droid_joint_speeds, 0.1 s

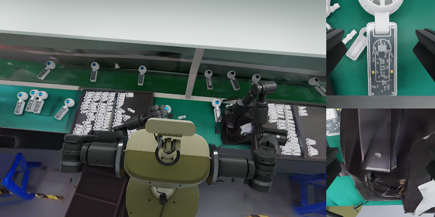R joints -51 59 87 -105 41 138 17, 403 -425 112, 1 0 -100, -3 -100 0, 78. L joints -112 -111 162 -101 4 115 -60, 400 39 71, 37 -12 -92, -21 -98 4, 65. Camera -199 12 1249, 48 3 -88, 9 -100 2

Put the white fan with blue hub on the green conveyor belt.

[0.00, 0.00, 0.00, 0.00, 0.00, 0.00, 0.00, 0.00, 0.00, -0.05, 0.06, 0.06, 0.02, -0.04, -0.02, 0.17]
